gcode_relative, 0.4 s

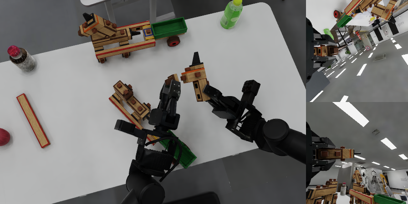R 463 -168 232, 59 66 47, 32 34 -88, 31. L 487 -72 276, 87 -47 15, -33 -34 88, 32. Camera 239 46 1045, 27 -7 -96, -25 -97 0

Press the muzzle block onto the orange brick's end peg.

T1 G91 G1 X0.0 Y0.0 Z0.0 A0.0 B0.0 C0.0 S0.0
T2 G91 G1 X0.3 Y-8.1 Z-2.6 A0.0 B0.0 C0.0 S0.0
